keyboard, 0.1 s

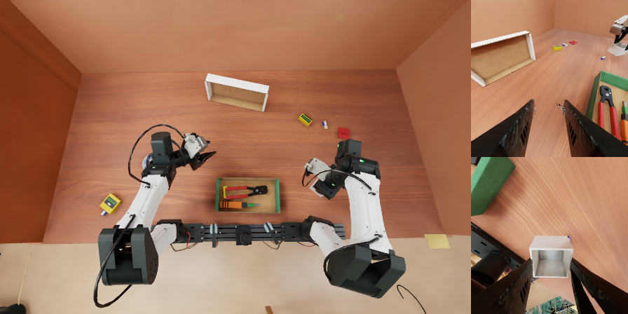R 320 768 128, 1 100 -2, 67 1 74, 51. L -97 732 264, 78 43 46, 51 0 -86, 44. Camera 878, 0 95 30, 100 0 0

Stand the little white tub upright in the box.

R> a14 s4 q3 x40
